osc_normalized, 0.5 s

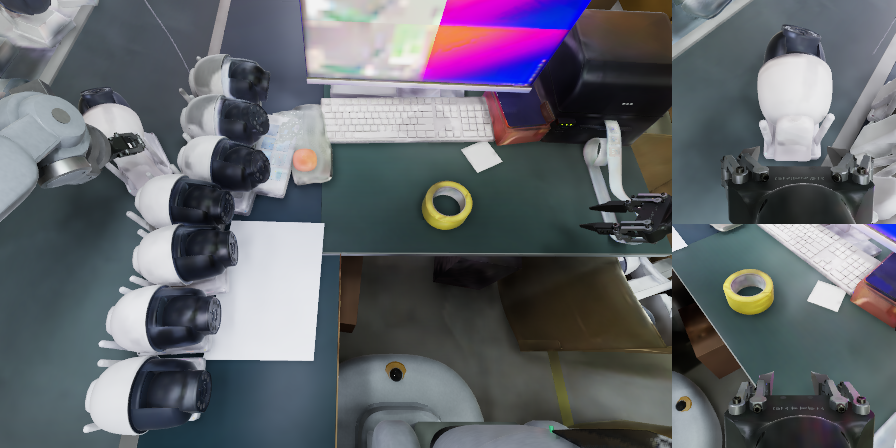R 415 -310 127, 37 47 -81, 79 -62 0, 46. L 529 630 153, 45 27 -85, 53 -85 1, 83. Camera 146 191 749, 38 0 -93, 0 -100 0

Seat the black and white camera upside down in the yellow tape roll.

[0.000, 0.000, 0.000, 0.000, 0.000, 0.000, 0.09, 0.048, 0.054, -0.072, 0.002, 0.012, -0.021, -0.65]
